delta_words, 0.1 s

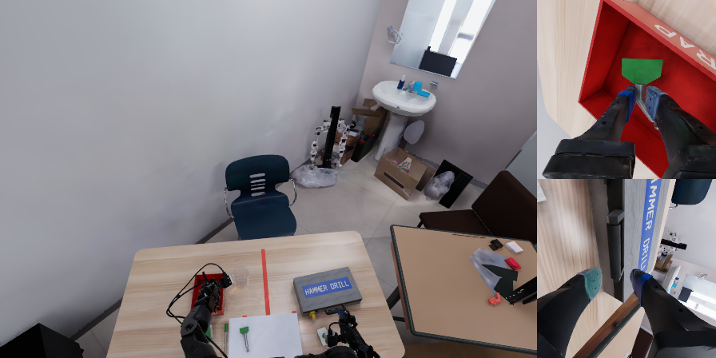R 283 1168 367, -14 57 81, -12 -82 55, 29. L -271 1214 502, -16 87 46, 45 48 -75, 10. Camera 1256, -1 71 70, 100 1 0

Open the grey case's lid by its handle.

R left 5 down 8 away 7 ccw 1 tipleft 1 close 1 L open 20
